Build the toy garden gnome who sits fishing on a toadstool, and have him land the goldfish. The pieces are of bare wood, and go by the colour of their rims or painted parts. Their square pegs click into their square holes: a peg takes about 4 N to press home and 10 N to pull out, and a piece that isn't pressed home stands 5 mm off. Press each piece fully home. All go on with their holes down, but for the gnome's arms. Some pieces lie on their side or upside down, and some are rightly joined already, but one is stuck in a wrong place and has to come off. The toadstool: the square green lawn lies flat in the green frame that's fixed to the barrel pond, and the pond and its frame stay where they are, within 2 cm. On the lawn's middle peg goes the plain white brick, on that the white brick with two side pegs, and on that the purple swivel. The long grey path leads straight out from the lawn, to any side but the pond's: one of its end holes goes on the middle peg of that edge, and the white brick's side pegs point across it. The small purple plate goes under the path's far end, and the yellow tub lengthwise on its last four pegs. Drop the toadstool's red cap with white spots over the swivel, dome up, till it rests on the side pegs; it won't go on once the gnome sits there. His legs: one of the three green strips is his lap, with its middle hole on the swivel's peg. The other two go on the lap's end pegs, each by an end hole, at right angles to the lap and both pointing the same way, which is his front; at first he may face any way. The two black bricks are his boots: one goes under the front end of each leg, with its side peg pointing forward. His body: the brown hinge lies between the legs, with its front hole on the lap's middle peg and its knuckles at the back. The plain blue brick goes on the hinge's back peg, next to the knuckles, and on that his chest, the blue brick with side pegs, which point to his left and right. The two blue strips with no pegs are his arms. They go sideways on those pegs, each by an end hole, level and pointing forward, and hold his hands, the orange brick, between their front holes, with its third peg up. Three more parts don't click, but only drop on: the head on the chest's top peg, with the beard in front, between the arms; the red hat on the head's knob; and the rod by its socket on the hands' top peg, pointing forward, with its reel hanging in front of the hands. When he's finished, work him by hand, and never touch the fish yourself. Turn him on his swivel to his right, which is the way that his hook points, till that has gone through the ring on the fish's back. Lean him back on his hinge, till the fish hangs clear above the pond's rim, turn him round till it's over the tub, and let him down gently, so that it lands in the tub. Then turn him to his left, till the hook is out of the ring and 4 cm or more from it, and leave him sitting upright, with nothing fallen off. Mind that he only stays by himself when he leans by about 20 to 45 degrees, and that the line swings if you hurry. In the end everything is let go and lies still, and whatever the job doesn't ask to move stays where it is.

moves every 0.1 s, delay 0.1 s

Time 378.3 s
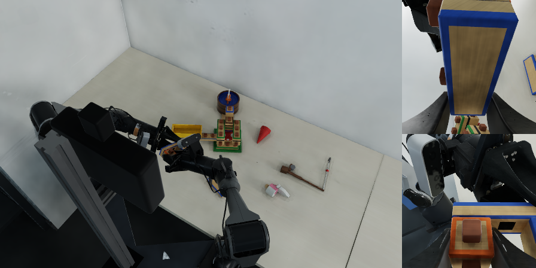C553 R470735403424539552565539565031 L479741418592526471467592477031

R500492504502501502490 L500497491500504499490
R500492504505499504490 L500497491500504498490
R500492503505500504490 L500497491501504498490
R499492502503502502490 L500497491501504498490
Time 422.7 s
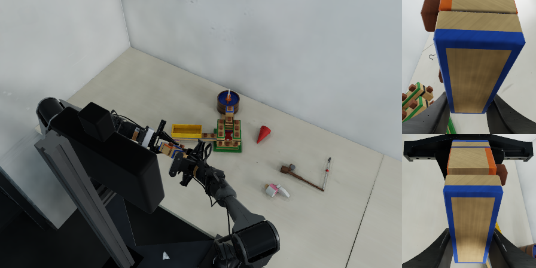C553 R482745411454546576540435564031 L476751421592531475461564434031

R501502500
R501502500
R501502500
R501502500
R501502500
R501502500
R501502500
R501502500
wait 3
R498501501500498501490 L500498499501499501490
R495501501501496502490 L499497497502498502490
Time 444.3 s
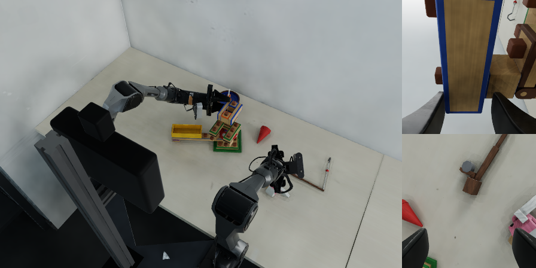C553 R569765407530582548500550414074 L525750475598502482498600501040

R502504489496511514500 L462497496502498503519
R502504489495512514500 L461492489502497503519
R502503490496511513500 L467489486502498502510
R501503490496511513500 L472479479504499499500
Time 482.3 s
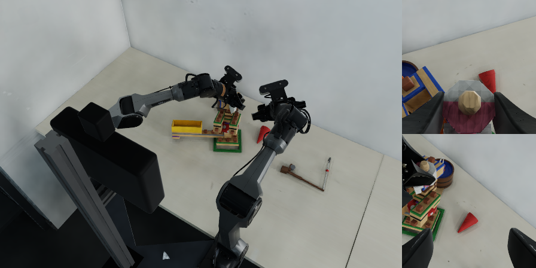C553 R558705430500563577597482515066 L535733468558570542558501419040

L497509504
L497510504
L497509504
L497507504
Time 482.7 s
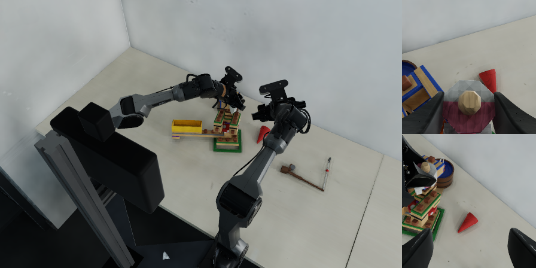C553 R558705430500563577597482515066 L535734468557571542558501419040

L497507504
L496506504
L496505504
L497505504
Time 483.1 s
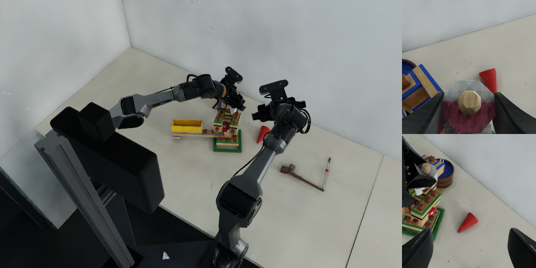C553 R558705430500563577597482515066 L535735468557571542558501419040

L497505503
L497504503
L497503501
L498502500
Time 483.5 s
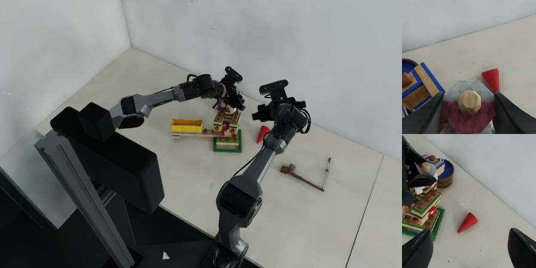C553 R558705430500563577597482515066 L535735469556571543559502419040

L499502499
L499502499
L499502500
L499502500
L499502499
L499502499
L499502500
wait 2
L500501497
L500500495
L500499492
L500498490
L500498489
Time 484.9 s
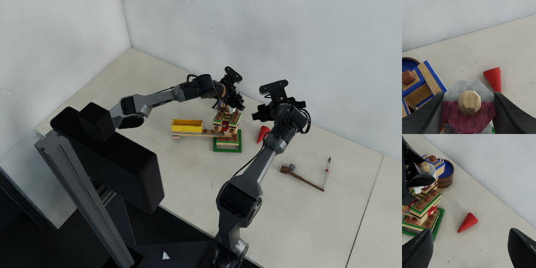C553 R558705430500563577597482515066 L534735469555571543560503420040

L501497487
L501497486
L501496485500501498490
L501495485
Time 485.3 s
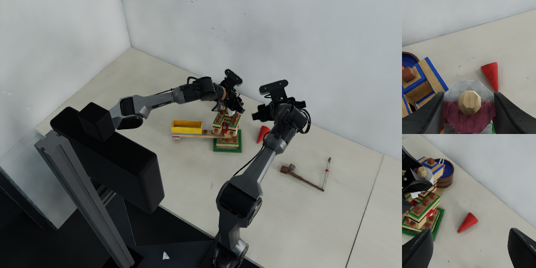C553 R558705430500563577597482515066 L534736465554573543560503420040

L502494486500501497490
L504493486501502497490
L504491488501501497490
L504490488501501496490
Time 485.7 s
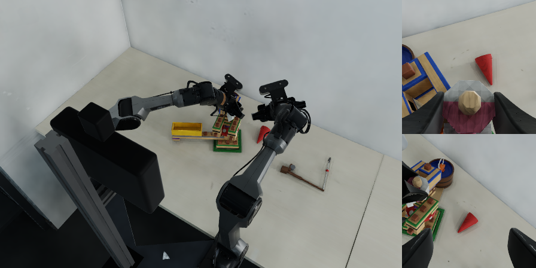C553 R558705430500563577597482515066 L533737460553574542559503420040

L503489488501501496490
L503488488502501496490
L504487489502502495490
L504486491502502495490
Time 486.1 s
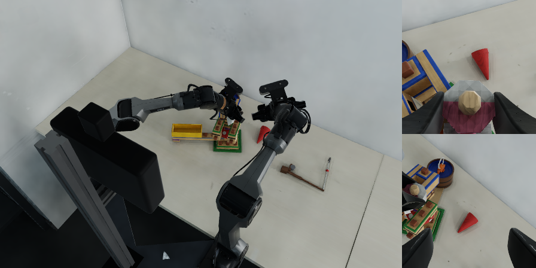C553 R558705430500563577597482515066 L533739457552575542560503420040

L504485491502501495490
L505484492502501494490
L505484492501501495490
L505484492501502495490
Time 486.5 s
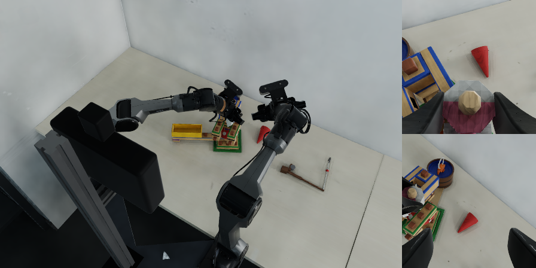C553 R558705430500563577597482515066 L532739455551575543560504420040

L505484490501502495490
L505484488501502494490
L505483489501502494490
L505483489501502494490
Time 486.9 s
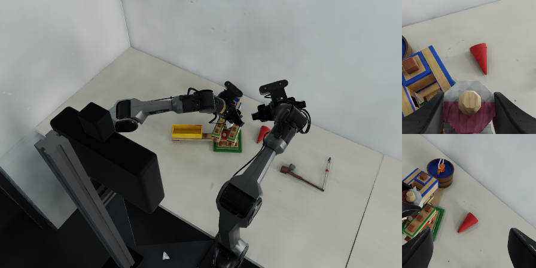C553 R558705430500563577597482515066 L532739453551575542560504420040

L506482488501502494490
L506483486501502494490
L505484484501502494490
L505485484501502494490
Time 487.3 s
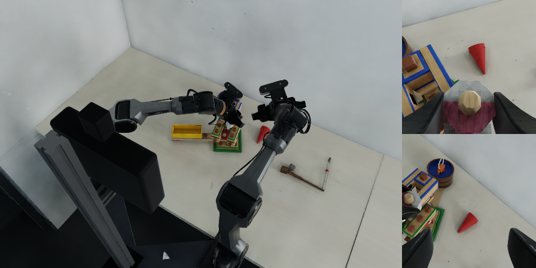C553 R558705430500563577597482515066 L532739452551575543560505420040

L505485486501502495490
L506485489500502495490
L506485492500502495490
L506484494500502494490
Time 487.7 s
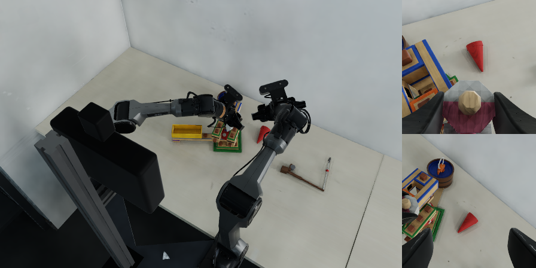C553 R558705430500563577597482515066 L531739450550575543560505421040

L507484493500503494490
L507484493500503494490
L507485494500502494490
L506487495500502495490
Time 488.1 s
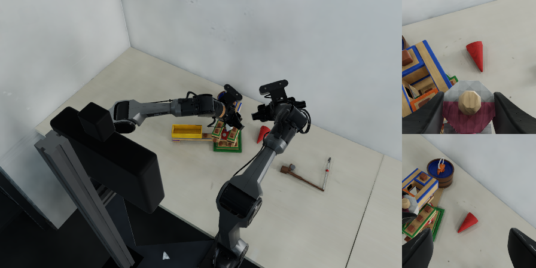C553 R558705430500563577597482515066 L532738449551574543560505420040

L504491496500502496490
L502496498
hold
L500503500
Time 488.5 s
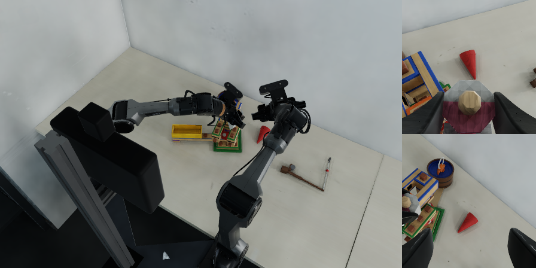C553 R558705430500563577597482515066 L533734448556571543559502419040

L499505500
L499504500
L499504500
L500502500
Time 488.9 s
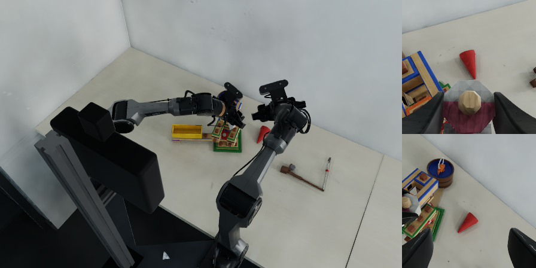C553 R558705430500563577597482515066 L533734448556571543559502419040

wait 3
L500490498
L500478496
L490469494500500502490
L480465492500501504490
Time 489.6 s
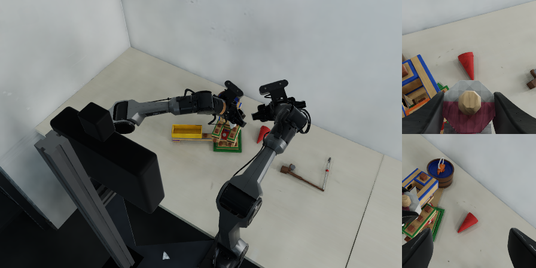C553 R558705430500563577597482515066 L534730447556571542559501419040

L480476494500501504490
R497507500497497496500 L472485498500501505490
R494514500495494492500 L464492502499501506490
R492520500494492489500 L457498505499501508490
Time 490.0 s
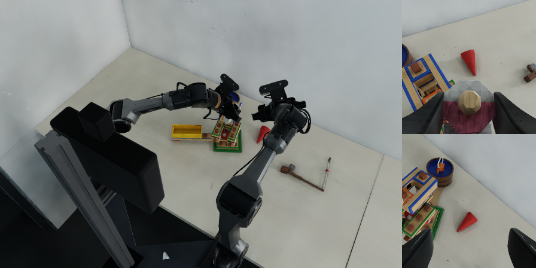C553 R558706430501564577597480516066 L527723445555573541557503418040

R491523500493491487491 L454502508499502508490
R491523499493490486491 L453504513499502507490
R491519498494491486495 L458504513499502505490
R491518497494490486500 L473500523499503500490
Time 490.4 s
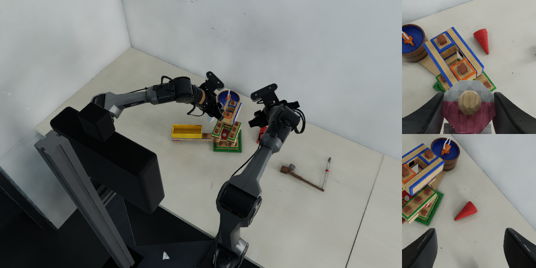C553 R555713431502570571591470528058 L512723447549578538555507417040

R491518497494489485500 L485495534500503495490
R492514497495490487500 L493494534500502493490
R492513497496491487500 L507490531501501492490
R492513496496491487500 L520487528502500492490
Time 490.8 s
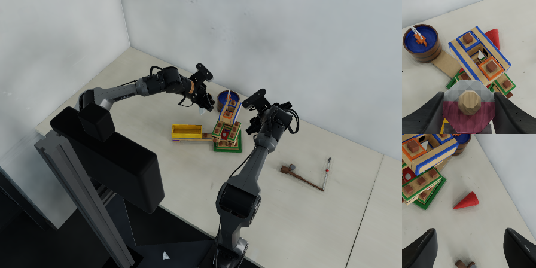C553 R553720430504575566583460540058 L506722457552577537554503416040

R492513496496490487500 L529485525502500491490
R492515496495488485500 L522490518502500494490
R491517496494486483500 L512495510501500497490
R490518496493485481500 L505498505
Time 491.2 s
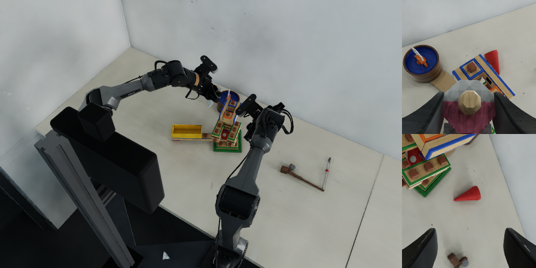C553 R550725430507578562571452552058 L513719464558572538554501416040

R491518496493484481500 L503498503
R491517496494484481500 L502499503
R492516496494483481500 L502499503
R491515496495483481500 L501499502
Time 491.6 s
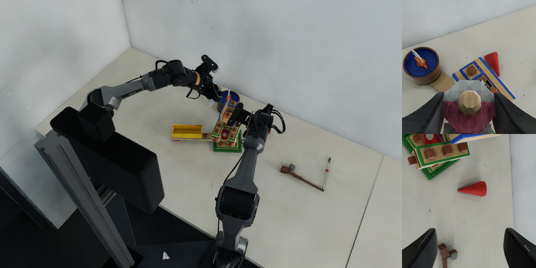C553 R547732429512581557550445567058 L514719464558572538554501416040

R492514496495483481500
R492514497495482482500
R492513497495482482500
R492512498495482482500
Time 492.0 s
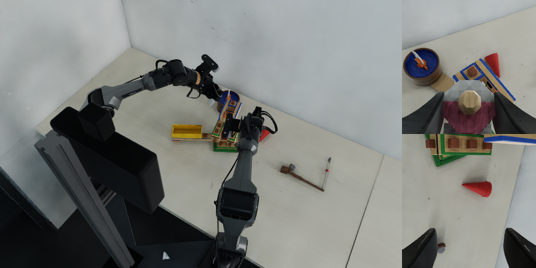C553 R544737428518582554525443578058 L514719464559572538554501416040

R491511498495482482500
R491511498496482482500
R491511499496482482500
R491511499496481482500
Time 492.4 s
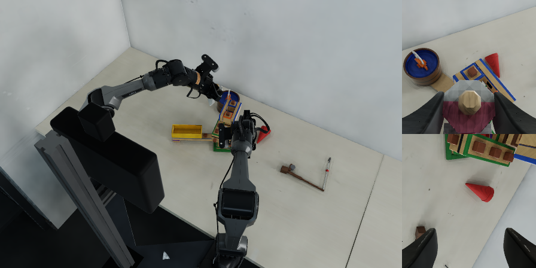C553 R542742428522582553498446584058 L514719464559572538554501416040

R491510500496481482500
R491510500496481483500
R490510501496481483500
R490510501496481483500
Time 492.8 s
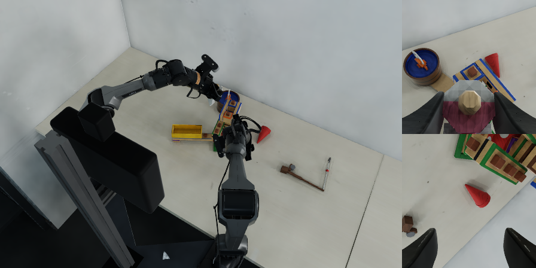C553 R539746428526580554471453583058 L514719464559572538554501416040

R489511502496480483500
R489512502496480483500
R488513503496480483500
R487514503496480483500
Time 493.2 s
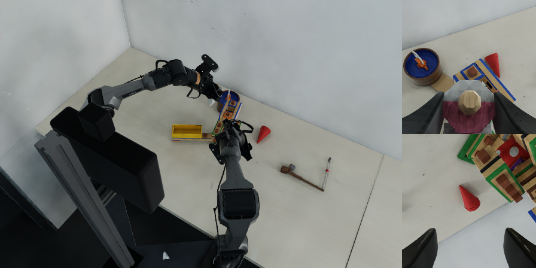C553 R535749429528577557446463576058 L514719464559572538554501416040

R487514504496480483500
R486515504496480484500
R486515505496479484500
R485517506496479484500
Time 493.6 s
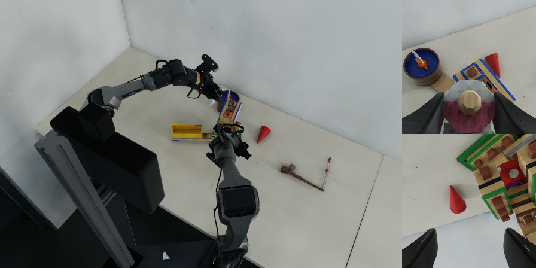C553 R531752431529574561426477563058 L514719464559572538554501416040

R485518507496479484500
R487521509496481486500
R489521511497484488500
R492520510497487490500
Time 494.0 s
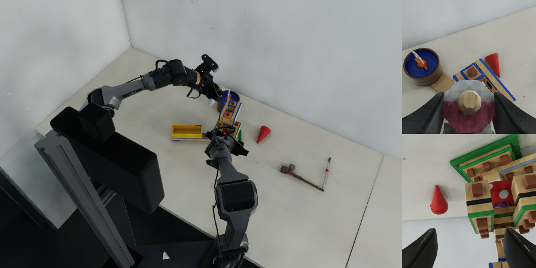C553 R526758434526572565412491546058 L514719464559572538554501416040

R494516507498490493500
R497513506499495496500
R500511505499498498500
R502510504
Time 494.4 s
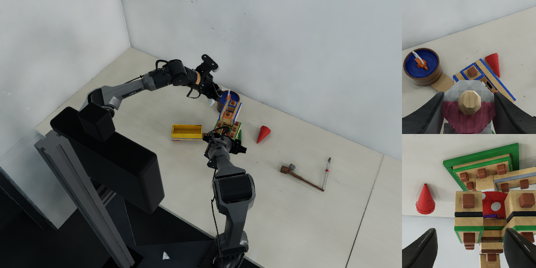C553 R525762437525571566407499537058 L514719464559572538554501416040

R502509504
R503507505
R505506506
R505504505
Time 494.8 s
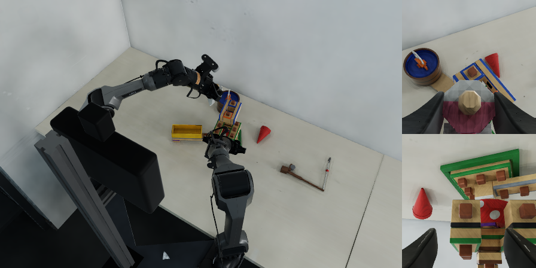C553 R525765439525571566407499536058 L514719464559572538554501416040

R504502503
R503501501
R502500501
R502500500
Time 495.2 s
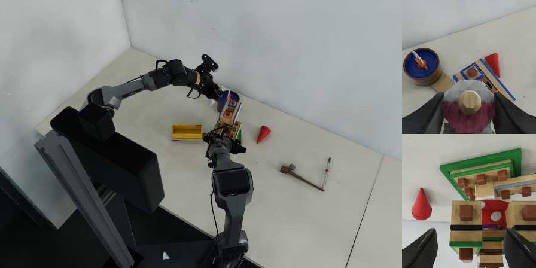C553 R525766440524571566407499536058 L514719464559572538554501416040

R502500500
hold
hold
hold
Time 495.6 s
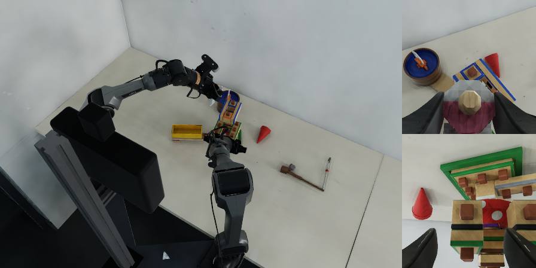C553 R525766440525571566407499536058 L514719464559572538554501416040

hold
R504506505
R507511509
R507510509
R504508508
R502506508
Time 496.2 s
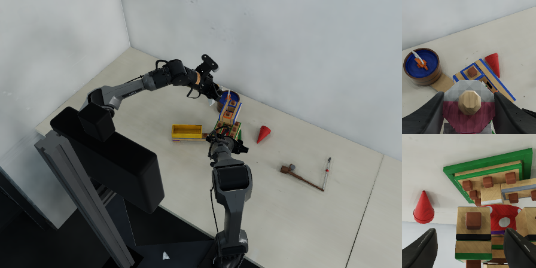C553 R528769442526571565407500537058 L514719464559572538554501416040

R501506508
R501506508
R501504506
R501504506
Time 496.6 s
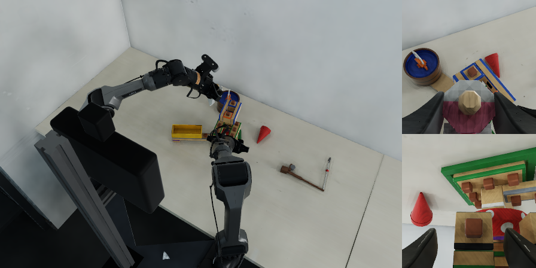C553 R529771444525571565407500536058 L514719464559572538554501416040

R501504506
R501504505
R501503504
R500503503
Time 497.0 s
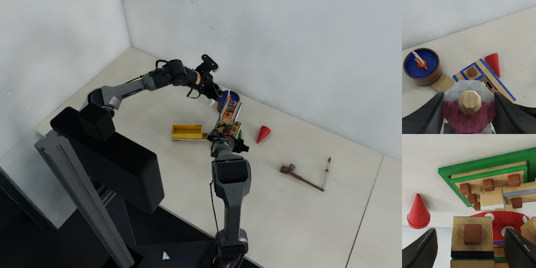C553 R529773446525571566407499536058 L514719464559572538554501416040

R499501503501499500495
R499500502501499500495
R499500501501499500490
R500500500500500500490
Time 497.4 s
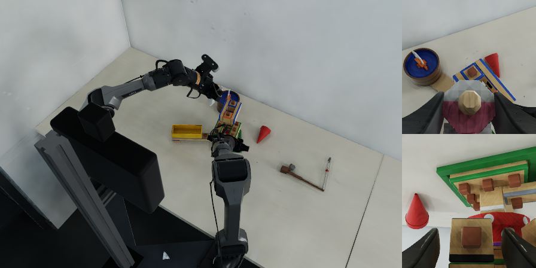C553 R529773447525571566406499535052 L514719464559572538554501416040

R499501499500500500490
R500501499499500500490
R500501499499500500493
hold
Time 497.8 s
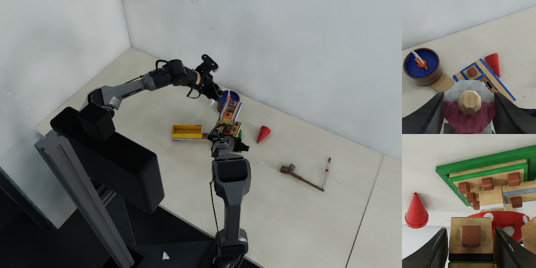C553 R529773447524571566407499536038 L514719464559572538554501416040

hold
hold
hold
R500500500500500500495
